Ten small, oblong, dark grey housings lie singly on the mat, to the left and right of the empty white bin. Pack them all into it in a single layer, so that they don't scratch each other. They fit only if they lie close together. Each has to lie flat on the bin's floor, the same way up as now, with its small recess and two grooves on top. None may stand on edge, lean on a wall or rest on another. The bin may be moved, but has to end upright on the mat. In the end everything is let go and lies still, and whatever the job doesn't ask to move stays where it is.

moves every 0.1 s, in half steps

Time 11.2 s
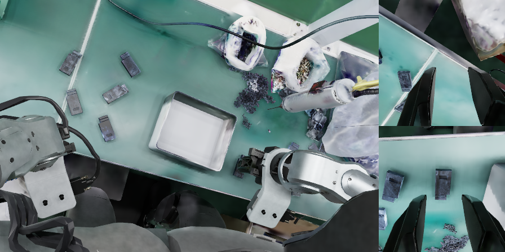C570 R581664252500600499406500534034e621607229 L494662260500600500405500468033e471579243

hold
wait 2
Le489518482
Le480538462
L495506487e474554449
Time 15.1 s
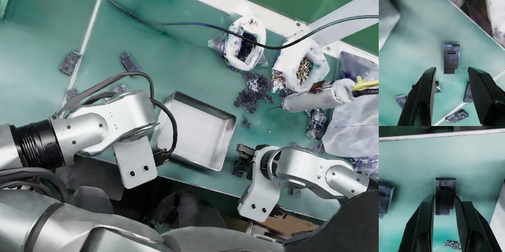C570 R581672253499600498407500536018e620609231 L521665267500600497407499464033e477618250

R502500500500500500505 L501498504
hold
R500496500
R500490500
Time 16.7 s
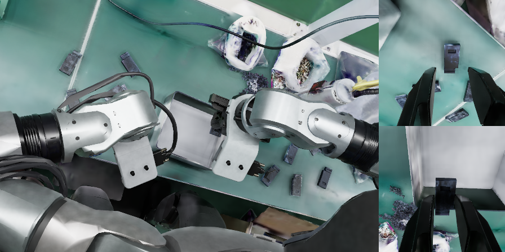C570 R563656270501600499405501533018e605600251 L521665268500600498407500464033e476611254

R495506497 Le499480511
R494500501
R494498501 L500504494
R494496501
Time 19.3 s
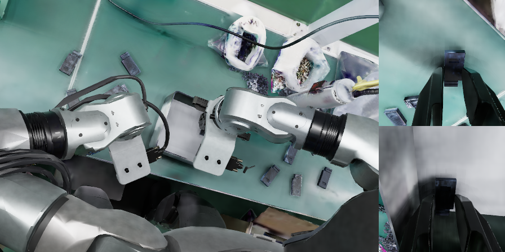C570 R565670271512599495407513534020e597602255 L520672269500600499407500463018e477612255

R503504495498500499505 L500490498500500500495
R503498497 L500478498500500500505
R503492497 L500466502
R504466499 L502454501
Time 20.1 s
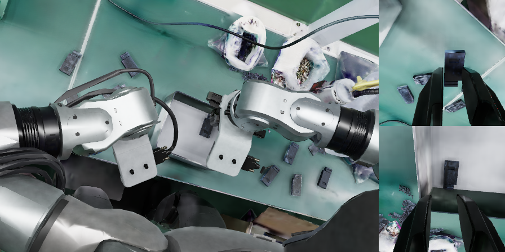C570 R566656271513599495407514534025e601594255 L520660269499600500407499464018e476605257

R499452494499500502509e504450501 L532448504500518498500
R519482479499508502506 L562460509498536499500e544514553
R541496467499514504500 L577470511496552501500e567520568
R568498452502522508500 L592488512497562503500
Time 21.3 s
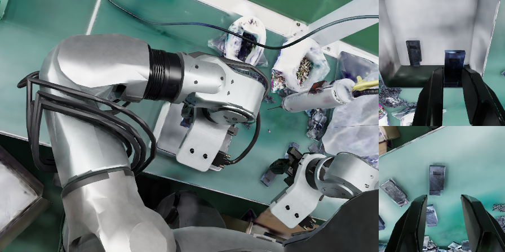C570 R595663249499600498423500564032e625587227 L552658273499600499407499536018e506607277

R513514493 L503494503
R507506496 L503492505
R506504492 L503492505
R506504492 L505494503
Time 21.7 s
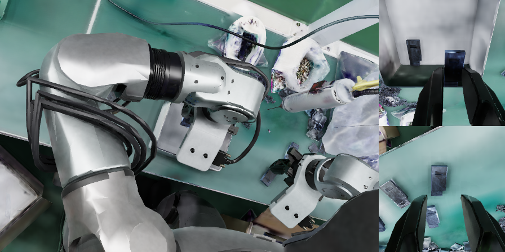C570 R596663249499600499423500564032e625588227 L552657274499600499406500535018e506606277

R504504493 L503496503
R503504495 L502496501
R501502496
hold
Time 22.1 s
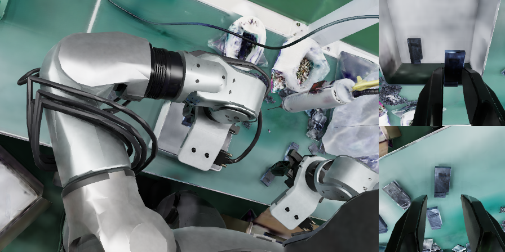C570 R597664249500600499423501564032e626588227 L552657274500600499406500535018e506606277

hold
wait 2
R502508500 L499508502501500504500
R502518500 L497516503502500508500
R504530501 L493530506503498514500
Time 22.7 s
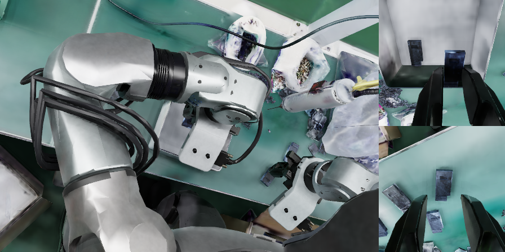C570 R597666248500600498423501564032e625589227 L553658273498600499406498535018e507606278

R505536505500502500500 L488540511509496518500e526494506
R505534505 L489546513508496516500e526492506
R505530505 L486550512508496515500
R503518503 L489548505502496510500
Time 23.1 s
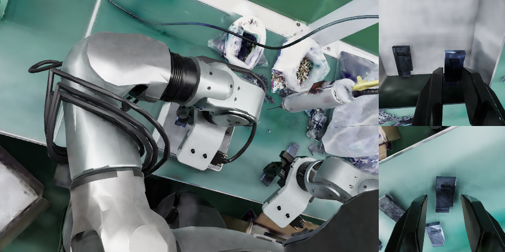C570 R597671248499600498424501565032e625592229 L551665274489599502406489533018e511606278

R503510503 L493540506503498505500
R501504504 L495532505
R500504502 L495524505e509496502
R499502502500500500481 L495516503e509490504
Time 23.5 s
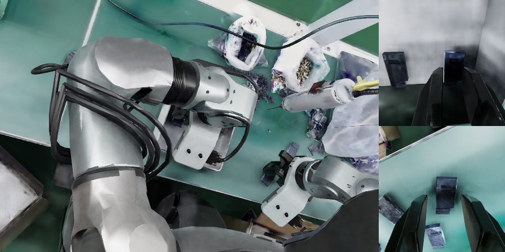C570 R597672248500600498424501565028e625593229 L551670275488599503406488533018e513608278

R500502502500500500481 L494510501
R500502502500500500488 L497508497
R500500500500500500495 L500504498
R500494500500500500495 L498502500500500500514
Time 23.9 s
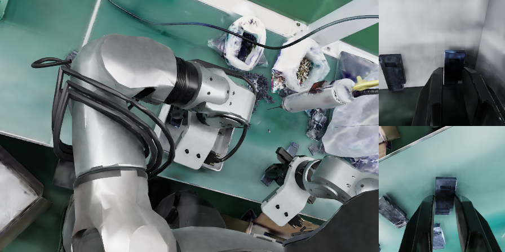C570 R597672249500600498424501565018e625593229 L551670275488599503406487533020e513606278

R500488500500500500495
R500472500500500500505 L499496502
R498458500 L498490500500500502492
R496446499 L498466500500500502491
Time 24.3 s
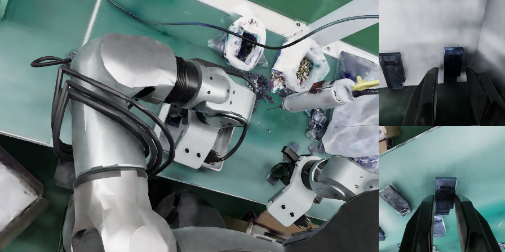C570 R598667249501600499424501565018e625590228 L551669275487599503406487533025e513605278

R493442498 L500444500500500500494
R489442497 L501420498e492442510
R484442500499498502500 L503408495e492430508
R460448514499490502500 L498428492496500501510
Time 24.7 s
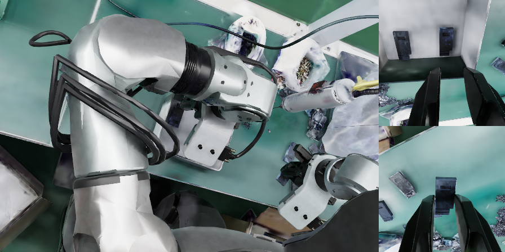C570 R597658250501600499423501564018e625585226 L551656277488599505406487532024e512596280

R441452527499484502500 L493458487494500501510
R413466547499478502500e475524572 L477480498495514497506
R401476558499476502500e459536591 L461490510497528495500e457470494
R388486572500474502500 L433500519496548491500e434472486
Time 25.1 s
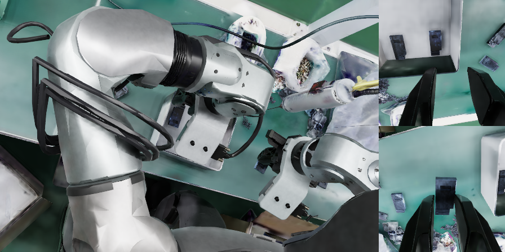C570 R581653257500600497413501550018e620588238 L546651277490599503409490540031e506592279

R390488580502476500500 L415510524496562491500
R396494576502478500500 L401530523492570492500
R405500572502480500500 L401546523492572492500
R428508558502484501500 L411556525493560496500
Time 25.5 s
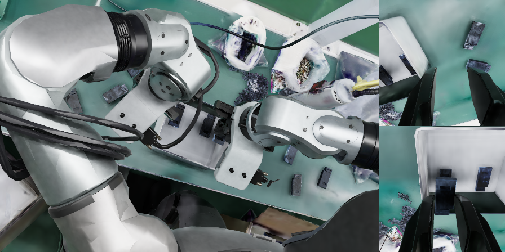C570 R563654268501600498406502535018e605592253 L531656281500600499429500571031e495591275

R446512547502490501500 L424556526498550499500
R473508530 L455542520500530502500
R488504518 L473526517505514503500
R499496511 L492512508
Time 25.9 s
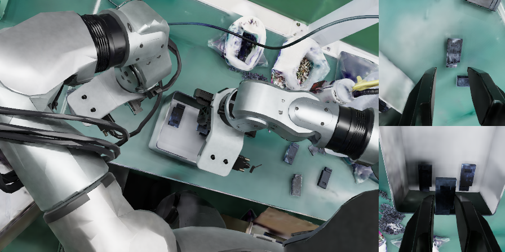C570 R558657272501600497405502532018e599594256 L524663283500600498443501582031e491594274

R496494509 L493508504
R496494507 L495504503
R496494507 L494504501
R495494505 L494504501
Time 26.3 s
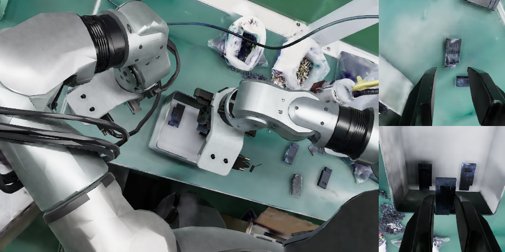C570 R558657272501600497405502532018e599594256 L524663283501600499443501582031e491595274

R495494505 L494504501
R495494505 L497504503
R497496505
R499498502
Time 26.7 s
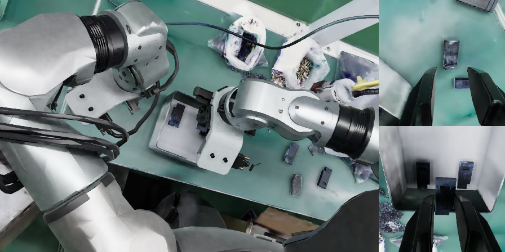C570 R558656272500600498405501532018e599594256 L524664284500600499443500582031e491595274

hold
hold
R500506502 L500508500
R500516502 L500516500
R502532501 L500528500500502500500
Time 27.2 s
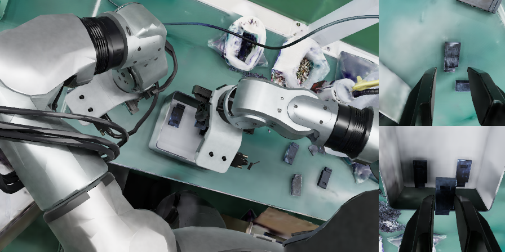C570 R557657273500600499405500532018e598595256 L524666283500600499443501582031e492596274

R504544499 L500534502
R506550500498502499500 L499532502
R506552500 L497528503
R506548500 L497518503
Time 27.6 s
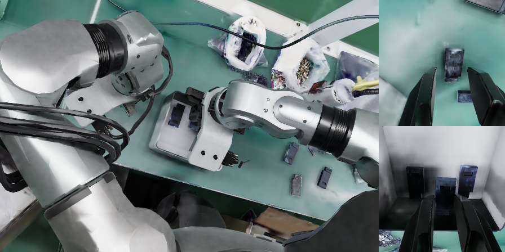C570 R557665274499600499405500533018e597599256 L524671283500600499444501583031e493599274

R506544499 L499510502
R505534497 L498504500
R507528496
R505518497 L498502499500500502481
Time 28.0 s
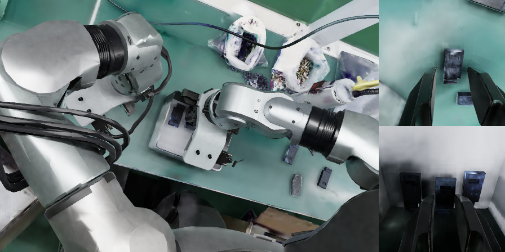C570 R557670274499600499406500533018e595602256 L524672284500600499444501583028e493599274

R505514495 L498502499500500502481
R505508495 L500500498498500500488
R505508495 L500500498498500500495
R505506495498502499516 L500498498500500500495
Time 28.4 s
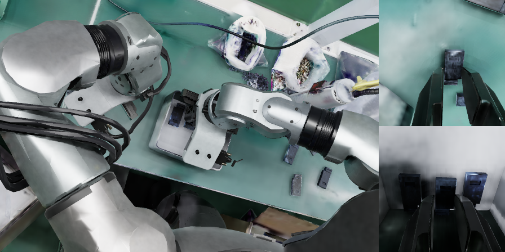C570 R557670274499600499406500533020e595602256 L524672284500600499443500582018e493599274

R505506495498502499516 L500494498500502500495
R503504495500500498527 L500488500500500500505
R501504496500500500518 L500482500
R499502496500500500526 L502474500
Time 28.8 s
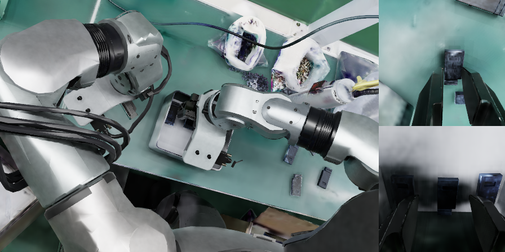C570 R558671274500600499406501533052e595603256 L523670284499600500444500583018e493598274

R500500498500500500517 L504470499
R500500500500500500510 L504466499
L503464497
R500494500500500500468 L503462497
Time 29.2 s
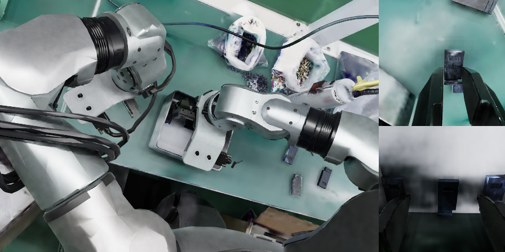C570 R558671274500600499406501533059e595602255 L523665284499600500443500582018e492595274

R500490500500500500468 L505460497
R500464500500500500480 L505460497
R499440504 L503460497
R496414501 L503464497
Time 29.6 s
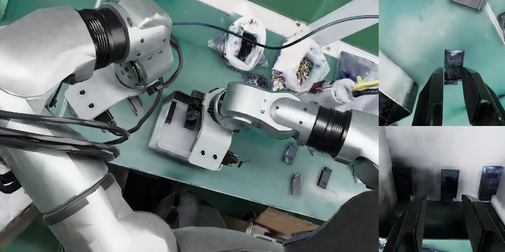C570 R559665274501600500406501533034e597599256 L523658284499600500443499582018e491592273

R493404498 L503466497
R501422489 L520470491498492499500
R507446480 L534472487498482499500
R533472459497504503500 L566478475497462497500
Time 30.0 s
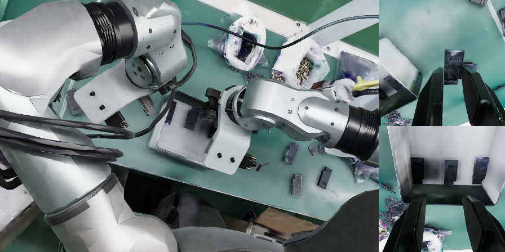C570 R561653272501600499406501533034e602592254 L527653283498600500439499579018e493589274

R555484442 L585484470497446497500
R585492429499506502500 L604492461495434497500
R600498423500504502500 L606498461496428499500
R619502439502504500500 L595506467498434499500e557534521
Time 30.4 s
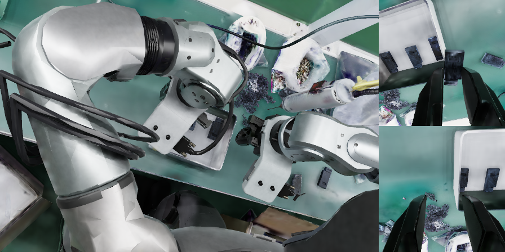C570 R577652261500600499408501540034e616589243 L544653277499600499416500554018e502590278

R626506453500502500500 L580514475500442500500e555538515
R626524476 L552514487500462498500
R626540493496500501500 L532508498501478498500
R609554505 L511504501500488498500
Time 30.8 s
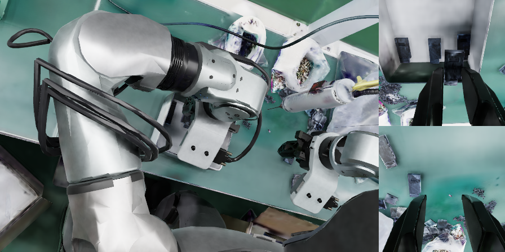C570 R598656258499600499409499542034e625585229 L552656274499600499407499536018e508595279

R596558511498504499500 L508500500
R559548505e502528500 L504498501
R532532504e502524500 L504498499
R512512505 L504496499
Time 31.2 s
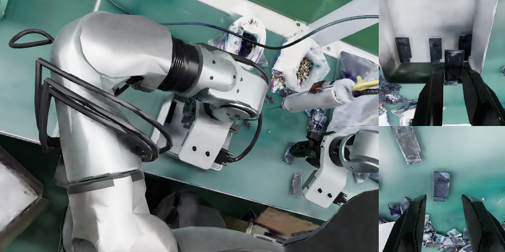C570 R607664258499600498410500543034e625589228 L552656274499600499406499535018e508595280

R505502511 L504496499
R505500503 L504496499
hold
hold
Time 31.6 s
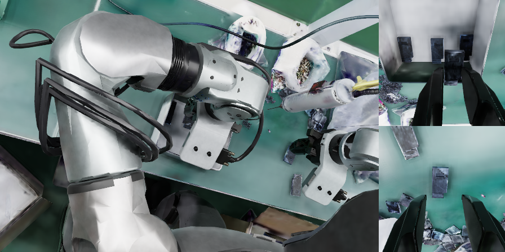C570 R608664259499600499410500543034e625589228 L553656274500600498406500534018e508595280

R504500499
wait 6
R502508500 L500508502
R504518499 L501514504
R506528500500502500500 L499530504
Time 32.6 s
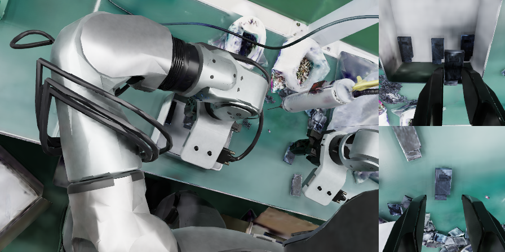C570 R608666259499600498410500543034e625590229 L553657274500600498406500533018e509596279

R506536500 L497540505502498501500
R504534501 L497546505
R502530501 L498546507
R500518502 L498542507
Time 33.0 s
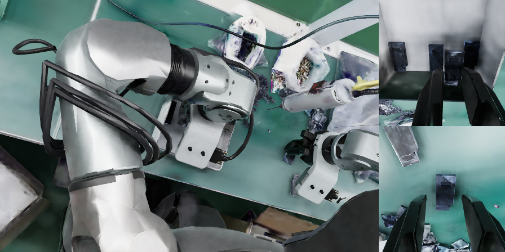C570 R609671259499600498410500544033e624593230 L553664274499600498405500532018e510600279

R500512500 L497538505
R500506500 L499528502
R498506499 L499522502
R498504499500500500479 L499514502
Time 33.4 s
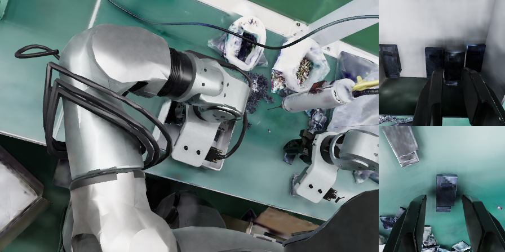C570 R609672259499600499411500545029e624594230 L553668275499600499405500531018e510602279

R498504499500500500479 L498510500
R500502498500498500488 L498506500
R500502498500498500495 L498506500
R500498498500498500495 L498506500
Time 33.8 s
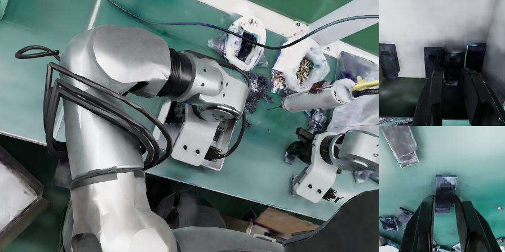C570 R609672259499600499411500545018e624594230 L553669275499600499405500531018e511602279

R500492498500500500495 L498504499
R500482498498500500505 L498504499500502500514
R498472500
R496462501 L500496498
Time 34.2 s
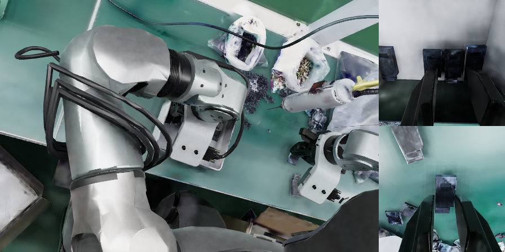C570 R610669259500600498410501544018e625592229 L552669275499600499405500532030e510602279

R494458501 L500488500500500500492
R494452501 L500464500500500500491
R492452500 L502440501500500500494
R492450500 L503416497
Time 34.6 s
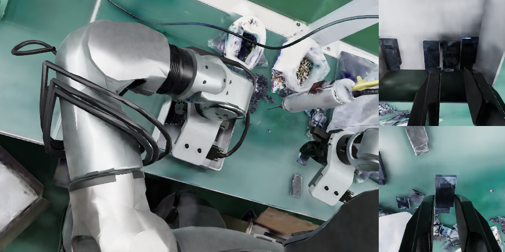C570 R610662259501600498410501544018e625588227 L552663276499600501405499532022e509599279

R490452501 L504408493e482460501
R475456498500498502500 L497430497498494499510e481470499
R457460492 L492456502497488497510
R419468492501496504500 L474480521498470499507
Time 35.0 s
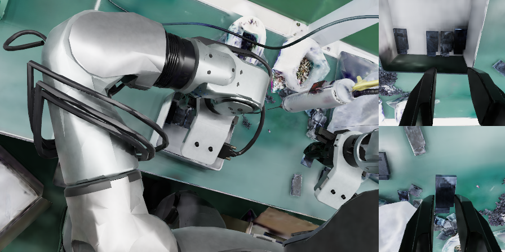C570 R606655258501600498410502543018e625585227 L551653277499600500404499528031e505594279

R394474490501494504500 L461490533498454499500
R368482501501490504500e486536549 L446494547498436499500
R358488510500490502500e470552576 L437496553498426499500
R360490536503492503500 L434498558500422498500
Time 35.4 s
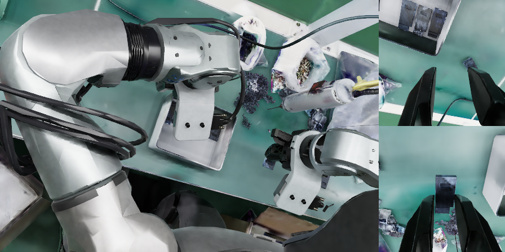C570 R584653258500600498406501535018e621591235 L540652285498600499400498491032e497593276

R374490555502494501500 L433500561500420498500
R399500565502498500500 L438512557500426498500
R416510569500500500500 L445524551499434496500
R449516552 L462532537499452496500
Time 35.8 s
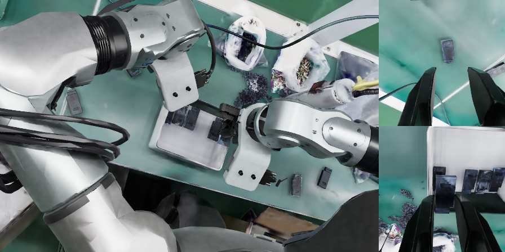C570 R565654268500600499405500531018e609596250 L530655294499600499412499452032e491593274

R470518535e458494529 L474532527500466498500
R488510518e479484516 L487522514500482500500
R493502506 L496510507500492500500
R496500499 L499502502
